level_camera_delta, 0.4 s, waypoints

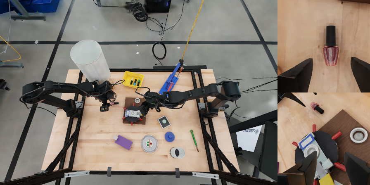R 14 814 281, -68 71 15, 56 39 73, 33. L -210 889 332, 33 94 2, 6 0 -100, 47. Camera 932, -1 91 41, 100 1 0

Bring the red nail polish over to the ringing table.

R491493514486521506501 L500500500500499500501
